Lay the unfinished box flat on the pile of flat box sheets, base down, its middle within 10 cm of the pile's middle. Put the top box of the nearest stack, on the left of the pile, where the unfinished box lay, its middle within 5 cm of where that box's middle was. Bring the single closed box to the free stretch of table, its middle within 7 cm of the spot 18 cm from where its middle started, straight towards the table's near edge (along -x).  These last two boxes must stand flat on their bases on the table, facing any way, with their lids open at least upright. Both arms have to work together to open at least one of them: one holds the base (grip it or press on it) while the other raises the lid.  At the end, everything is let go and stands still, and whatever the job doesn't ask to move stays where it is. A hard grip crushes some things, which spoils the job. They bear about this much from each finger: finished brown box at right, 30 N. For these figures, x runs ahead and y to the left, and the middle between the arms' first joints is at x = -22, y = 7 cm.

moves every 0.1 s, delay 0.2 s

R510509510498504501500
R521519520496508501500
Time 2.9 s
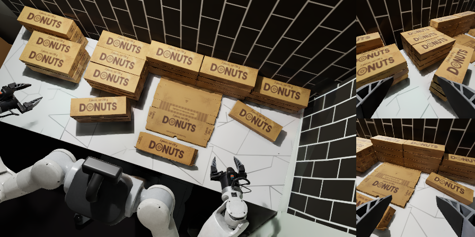C577 R555785262497557582600498505080e507777158 L342783338561557555566502425080e329769232

R529526530495510501500
R534529536495512501500
R536529539495512501500
R537528540495512501500e538505532
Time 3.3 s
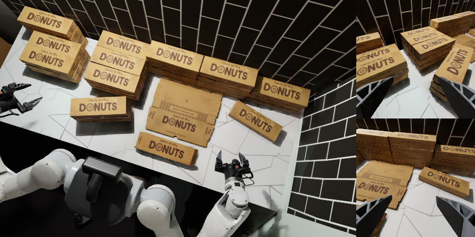C577 R565795270506563577600501491080e515779163 L342783338561557555566502425080e329769232

R538527541495512501500e537502535
R538528539494512501500
R539526540495513501500
R539525540495513501500
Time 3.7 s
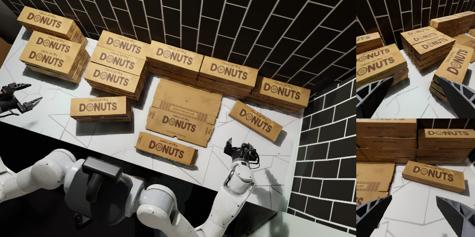C577 R580810285519571568596502472080e529782177 L342783338561557555566502425080e329769232

R539523540495513501500
R540520540496513500500
R533512534498510500500
R525506529500508501500e513495537
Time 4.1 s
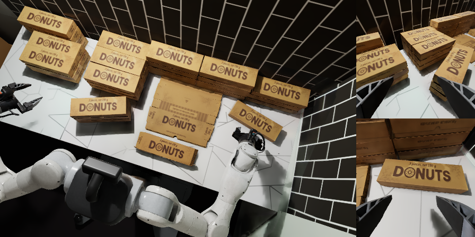C577 R595826299529578556589500454080e540783194 L342783338561557555566502425080e329769232

R514500517501504500500e509493519
R508494506
R503496502
hold
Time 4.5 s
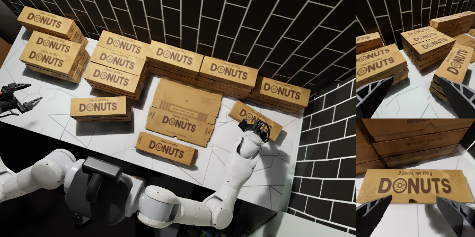C577 R602829308533579552584500446080e544783207 L342783338561557555566502425080e329769232

hold
hold
R506503512499501500500 L515502503500501499465
R512506524498501499500 L531504506501501499465
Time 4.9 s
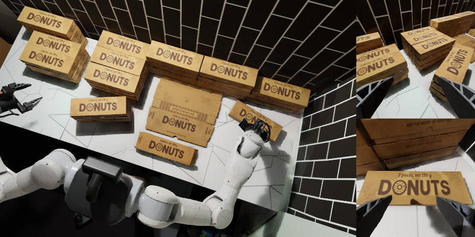C577 R603829308533579552584500446080e544782208 L342783338561557555566502425080e329769232

R516503536499501499500 L549506509502502498479
R519500541500502499500e507487547 L559507510502503497500
R519500544500502499500e505483552 L566507511502503496500
R521498543500501499500 L568507512502503496500
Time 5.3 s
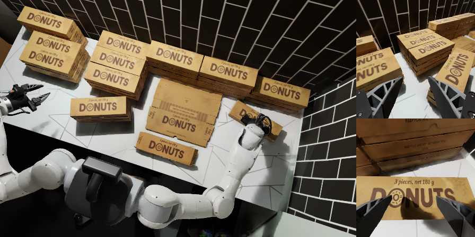C577 R608834317535581548584496445080e546781219 L355785342562556556566502425046e330772232

R516507537501501499500 L569507511502504497500
R511519531 L569507511502504497500
R504525520 L570507511503504496500
R500522514 L570507511502504496500e501508526
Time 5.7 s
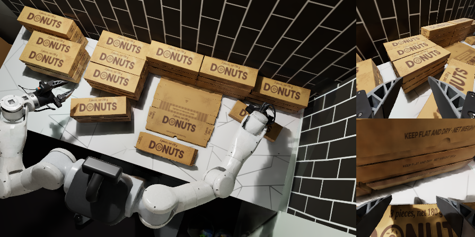C577 R616839330537580546583494444080e545776238 L382789347566551555564501423046e333778237

R492512497497500503500 L570506510502504497500e500504531
R482506481492501505500 L569508508502505498500
R479502469490499508500 L570508503502506498500
R477502463488496511500 L570508500503507499500
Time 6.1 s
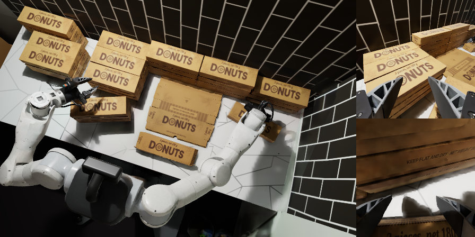C577 R614846332535583544583495444080e543774246 L409792353570546555562501421046e334782248

R478500462493495508500 L570508492504510500500
R478498464498495505500 L569509486504511501500
R478503457498494502500 L566510480505512503500e515506536
R482504454497493499500 L565510476505514504500e519507535
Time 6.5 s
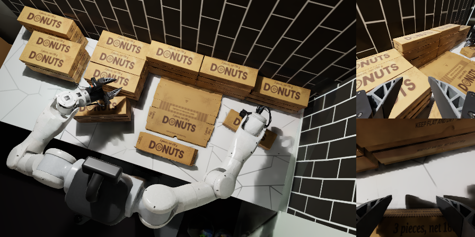C577 R603845320521591537586501449080e547775233 L436797352575544549553504416046e338787263

R480505455498492499500 L563511473505515505500
R478506455498491499500 L563511473505514505500
R479506453497490499500 L563511472505514505500
R479505453496489499500e509452463 L563510472505514504500
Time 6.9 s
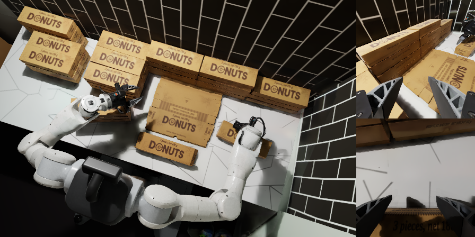C577 R594844306516590540591502458080e551770212 L462802342580546538536513408046e347790276

R484505458496489499500e507451475 L563510473505514504500
R490502464497490499500 L563511472505514505500
R497491481498495499500 L562511472505514505500
R501484491497498499500 L562512472505514505500
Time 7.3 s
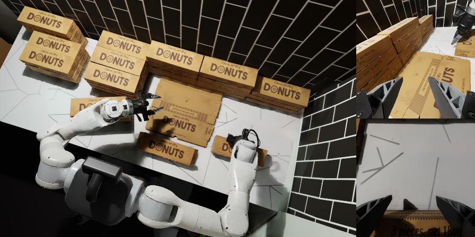C577 R585845292510591541596501473080e554755199 L488807331583549526516522404046e364795287

R501472499501500499500 L561513474505514505500
R498464499503500499500 L561512473505514505500
R492475489509499496500 L561515475505512505500
R490488480512502494500 L536509486503507503500
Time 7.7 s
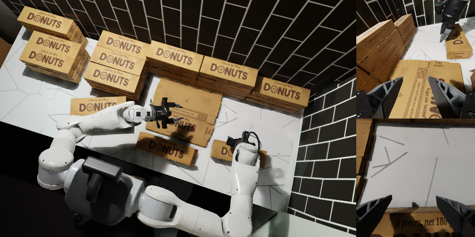C577 R584839289509591541597502475080e555746197 L510812321583553514498528404046e381795296

R485495464512503493500 L535512486502507503500
R488491474512502494500 L525509492502504502500e525498499
R483495471514503495500 L535515485502505502500e535500493
R486495480515503495500 L523513493
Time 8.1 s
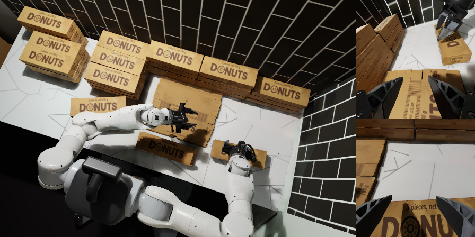C577 R578832282516579559596500473080e551723195 L530817313582557505483533407046e400792300

R478500472516502495500 L533518487501504502500
R484496481515502495500 L524513495
R475511469510502499500 L528520490
R472513465513502497500 L535529493
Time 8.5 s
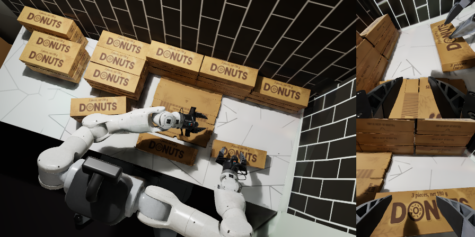C577 R572829273525561575595499470080e549718194 L542823309581559502477534409046e412792297

R472523465506502500500 L534529489
R477524475 L525524492
R489513488 L512514498
R496506495 L503504499
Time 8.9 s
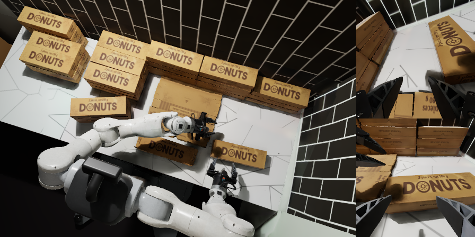C577 R563834261529549582595499467080e551724194 L554832305581559502477534409046e424790292

hold
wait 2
R497509502 L508507496
R493518505500499500500 L515514490500498500500
R492518510 L513516483
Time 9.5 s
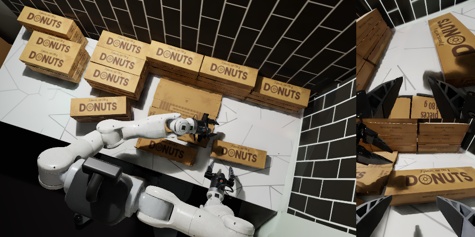C577 R561837259529550582594500467080e552727194 L557835305581559502477534409046e428789290

R495514512500499501500 L508515480
R498506511 L502510486
R500502508 L500505489
R501500507 L499503492
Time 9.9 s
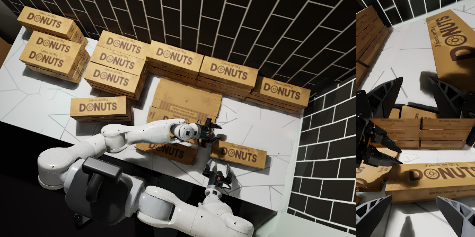C577 R559843262527551582595500469080e553733194 L561840300581559503479534409046e432790285

R501499507 L498504493
R501491505 L498504493
R500483504 L498504493
R501476504 L498504493
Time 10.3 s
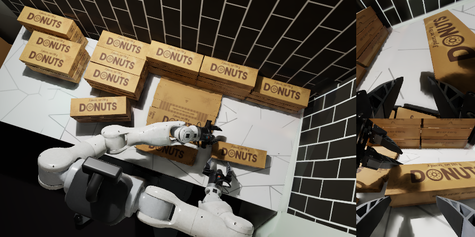C577 R559844263527551581595500469080e553733194 L561840298581559504479535409045e432790284

R501473505 L499505492
R502472508e492477494 L499505491
R503473510e491479492 L499505491
R504473514 L498505491
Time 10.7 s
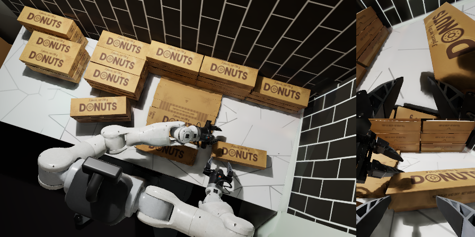C577 R559836263527552581595500468080e551726194 L561840298581559505480535409044e432791284

R505474516 L498505491e499499503
R505477517 L498505490e499499503
R504479518 L499506489
R502487512 L499506488
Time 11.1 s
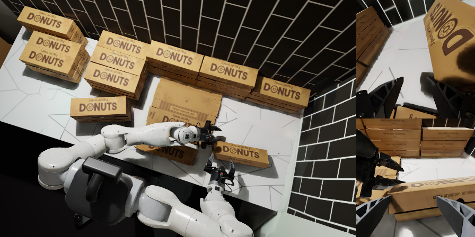C577 R560828267527552581595500468080e549719192 L561840298581558506481536409043e431791285

R501493506 L499505487
R500498502 L499505487
R499499502 L499506488
R499499502 L499506488
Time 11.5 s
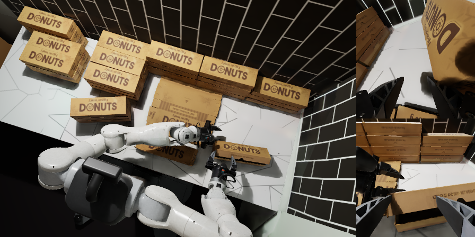C577 R561823270527550582595500469080e547716192 L561840298581558506481536409043e431790285

R499499502 L499505488
R499499502 L499505488
R499500502 L499506488
R499500502 L499506488
R499499502 L499505488
R499499502 L499505488
R499500502 L499506488
R499500502 L499506489
R498494497 L500501496
R497489492 L502497503
R502495486500498500500 L489488509499499501500
R508503483 L476478512500496500500
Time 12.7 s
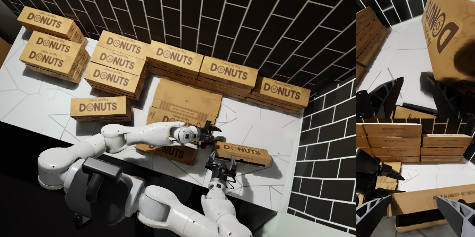C577 R561822269527550582595500469079e547715192 L561840297581559504479535409044e430791286

R515510477499498499500 L469477493496497499500
R516513475499496500500e501508493 L468478473492499499500
R521516477499496500500e502513491 L476485452489503499500
R526513486501497499500 L484492442487505498500
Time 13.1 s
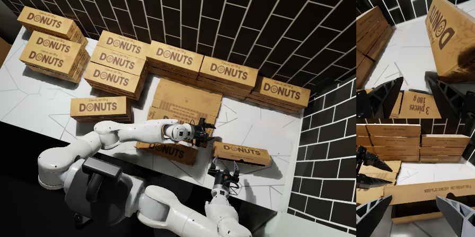C577 R564823262523550583596500473079e546713191 L551833298580560505482531407045e422794289

R528514492501497500500 L486497437486505499500
R528516493500496500500 L485498438486505500500
R526517501500497500500 L487499437486506500500
R522519509500498500500 L489501438486505500500e493517470
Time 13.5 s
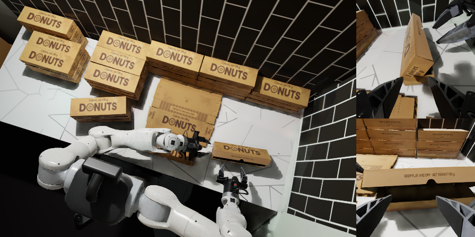C577 R574829255519550584598500478079e548719190 L544829275580559490477515404045e415801284

R512515518 L504513458491503500500e505510474
R505512520 L521521478496501499500
R502511521 L523524493
R503512521 L519519496
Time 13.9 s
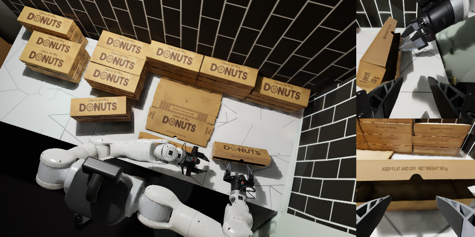C577 R582836259517551584598500481079e551727190 L543832256580555477471501404045e414805275

R501511514 L512510502
R499509507 L505504506
R499508503 L502501508
R499508502 L502500508
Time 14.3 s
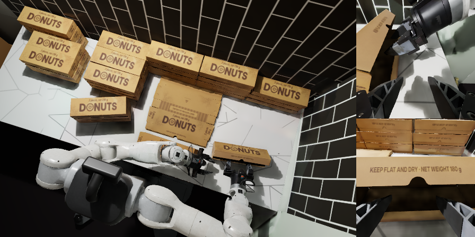C577 R583840265517550585598500481079e552733191 L550838255580556476471500404045e420804273

R499507500 L503493513
R498507498 L504486518
R498506497 L504476522
R497506497 L504470521
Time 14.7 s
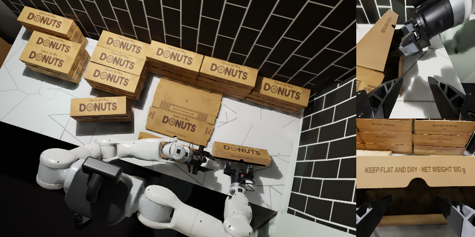C577 R584841266517549586598499481079e552735192 L550837260579556476471500404045e421802275

R497506497 L506470524
R497506497 L506474528
R497506497 L506481529
R497506497 L506486528
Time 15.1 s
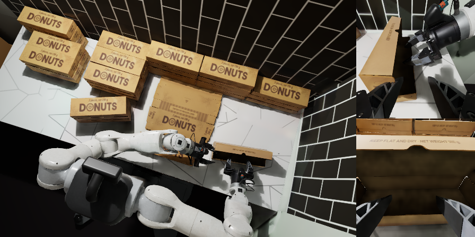C577 R584841266517549586598499481079e552735192 L552827268579556476471500404045e423799281

R498506497 L504493517
R498506497 L502497506
R497506497
R497506496
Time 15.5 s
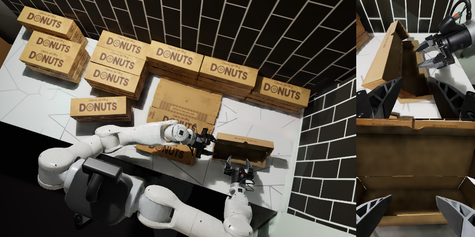C577 R584841266517549586598499481079e552735192 L553822277580556477472501404045e424795285

R497506496
R497506497
R497506497
R497506496
R497506496
R497506497
R497506497
R497506496
R497506496
R497495496499500501465 L492494491
R497484495499500501465 L484489482
R496477479499499500478 L468489494
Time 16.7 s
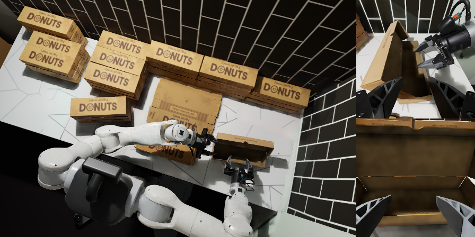C577 R584841267517549586598499481079e552735192 L554822277580556476471500404045e425795285

R495476464 L456491510500501501500
R477480465493491495500 L443497520502500506500
R459481476489481491500 L436498517503500509500
R452483491487476489500 L432501515504500511500
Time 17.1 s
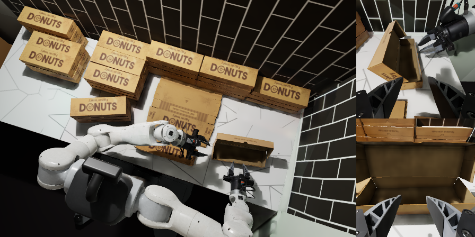C577 R579833257514551585599498485045e550724190 L539818276578558476471499404045e412798288

R451488500486474487500 L432503514505500512500
R449488506487473487500 L432505515507501513500
R449489505487473487500 L428506517508501514500
R449489505487473487500 L428506518508501514500
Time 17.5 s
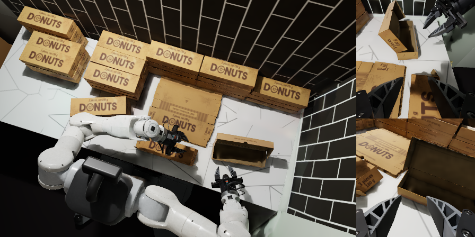C577 R559828254494565575596483523045e544710191 L512819281568570477471497404045e392791301

R449489506486473487500 L430506515506501513500
R459493509486473487500 L431506516506500513500
R469497511486473488500 L431507515506500513500e457450503
R486504516487473488500 L432509514505501511500
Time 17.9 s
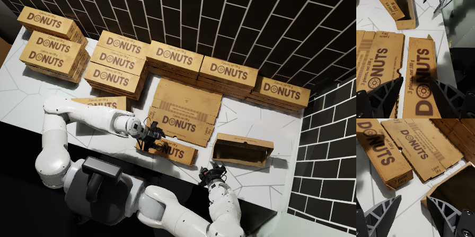C577 R538825257482581555574475562045e539699195 L483822286552583483470499404045e373769313

R497509519487473489500 L434512514504500510500
R502511517489479491500 L446512511503499507500
R502510513492484494500 L458509507502500505500
R500507505496492497500 L477505504501500503500
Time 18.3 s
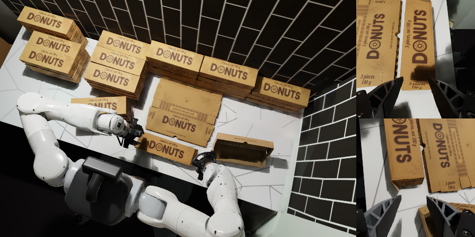C577 R534826264481593530540479589045e540699201 L456826292539591488470500405045e356755310

R499504501 L493501502
R498501499 Le501495501
Le501495501
hold
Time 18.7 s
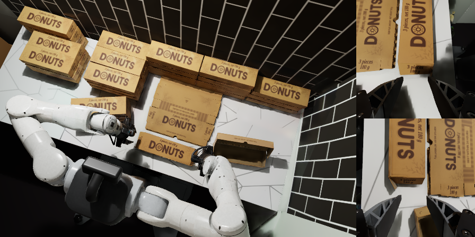C577 R534828266482596524530482594045e544702205 L448828293536593488470500405045e349751306

hold
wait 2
R499512500 L500512499
R498523500 L500523498
R494531498 L499532496
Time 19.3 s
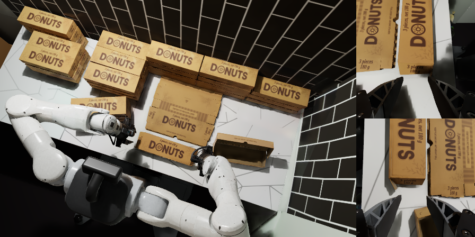C577 R534829266483596524529482594045e544703205 L448829293536593489470500405045e350751307

R493535497 L499534496
R487533499 L505532494
R482529501 L511528493
R477517504 L517516492e524509512
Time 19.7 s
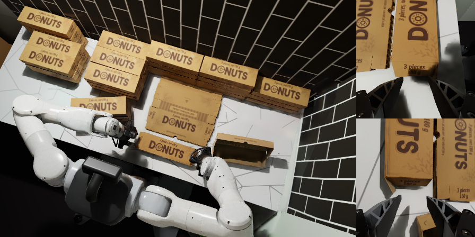C577 R534839266484596524529481594045e550712206 L449839292536593489470501405045e351755307

R476508503 L518506492e524504512
R480502503 L515501496
R486501502 L510501498
R489501502 L509501499
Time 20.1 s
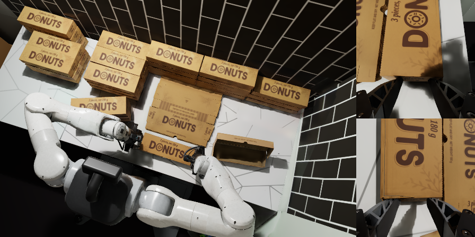C577 R526846268483596524529482594045e554723205 L455846289536593489470500405045e361759312

R488501502 L510500498e514494508
R488493500 L508492498e510487508
R488486500500499504500 L508483499
R489478501500498503500 L508475499500501497500
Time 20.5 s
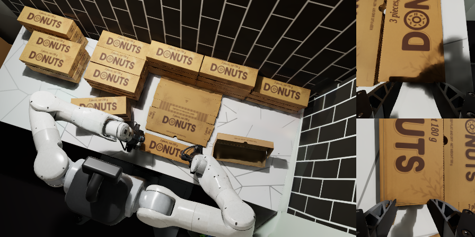C577 R525846269485596523530482594045e554725205 L457847289533594489471499404045e364759314

R489474501500498502500 L508472499500500497500
R489474502501498502500 L509472499500500497500e501479504
R490475502501498503500 L509472500501501496500e503476505
R489484501501499503500 L509481500501502496500
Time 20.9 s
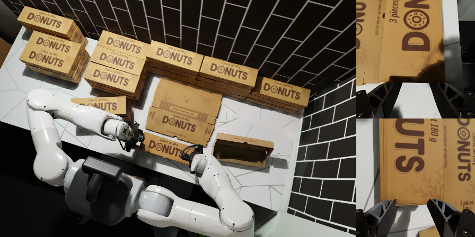C577 R525839269485596523530483594045e552717206 L457839288533594488471498404045e364754315

R489493501501499503500 L508491499500501497500
R487498500500499503500 L507496498
R487498500500498503500 L507496498
R487499500500498503500 L507496498
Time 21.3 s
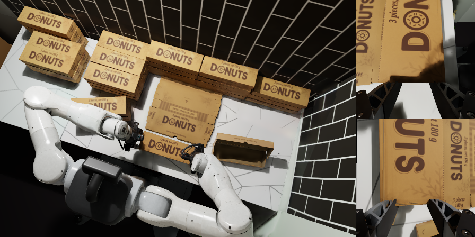C577 R525834269485596523530482594045e550712205 L457835289533594489470499404045e365749316

R487499500501499504500 L507496498
R487499500501499504500 L507496498500500497500
R488498500500499503500 L507496498500500497500
R487498500500498503500 L507495498
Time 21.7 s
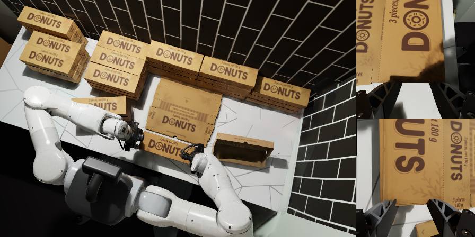C577 R525834269485596523530482594045e550712205 L457835289533594489471499404045e365749316

R487499500500499504500 L507495498
R487499499500499504500 L507495498
R487499499500499504500 L507495498
R487499500500499504500 L507495498
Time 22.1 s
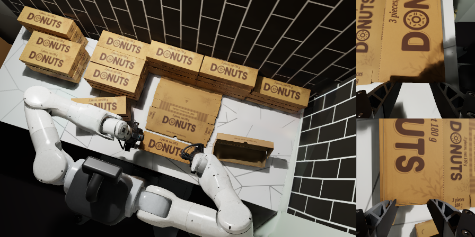C577 R525834269486596523530482594045e550712205 L457835289533594489471500404045e365749316

R492496511501499503500 L512492510
R496492523501498503500 L516489521
R503489537501499503500 L523484537501500497500
R506488545500500504500 L526482546501500497500e516474507
R508490548500500504500 L529482551501501496500e519474507
R507495546500500505500 L528484551501501497500
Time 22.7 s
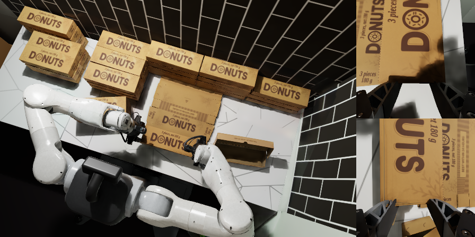C577 R529830281486596523529482594045e552716208 L461832299533594489471498404045e367745317

R507501543499499504500e502504542 L528488548500501497500
R508503543498498503500e498501547 L530490548500501497500
R508507544498499503500 L529494548500501497500
R509508546498498502500 L530496549501501497500
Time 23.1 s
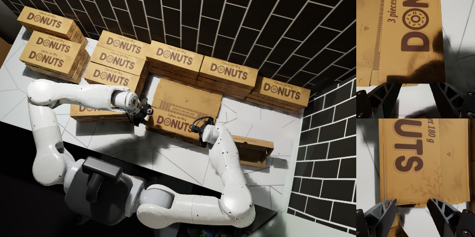C577 R537825302485596525530480593045e553720221 L469828321533594489471499404045e376738319

R507513546498498502500 L528503548
R507517547498498502500 L527509547e535518503
R501527534498498502500 L521520533e528525501
R497534523e491526533 L517526520
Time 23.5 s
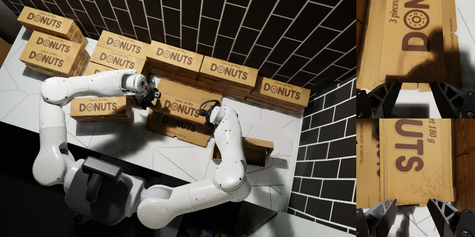C577 R545828322484596525531481593045e550722240 L477830342534594490471500404045e388738321

R491530509499498502500 L511522506
R489522502500498503500 L508515499
R489516500500498503500 L508511496
R489513501 L508510496
